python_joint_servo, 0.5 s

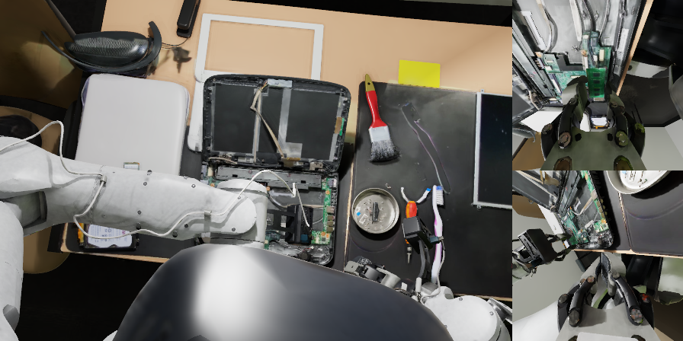R joints -45 -10 1 -121 38 6 13, 241 -147 78, 24 71 -67, -21 -63 -74, 0. L joints 30 -64 0 -108 39 4 -83, 252 57 52, 0 1 -100, -98 -19 0, 28. Camera 177 9 1024, 20 5 -98, 26 -97 0
right.servo_j([-0.794, -0.173, 0.022, -2.119, 0.667, 0.098, 0.224])
right.gripper.move(0.000)
left.servo_j([0.526, -1.118, 0.008, -1.880, 0.674, 0.068, -1.451])
left.gripper.move(0.028)

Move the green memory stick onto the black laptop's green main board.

left.servo_j([0.449, -1.138, 0.133, -1.835, 0.622, 0.107, -1.346])
left.gripper.move(0.000)
